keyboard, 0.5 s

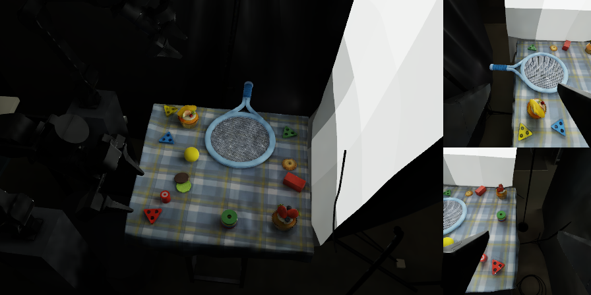R -186 647 391, 76 64 -9, -10 -1 -99, 86. L -121 649 889, 76 64 -7, -9 0 -100, 86. Camera 922, 0 79 62, 100 0 0

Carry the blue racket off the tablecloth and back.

L> d36 f37 w11 i10 e15 j1 x7
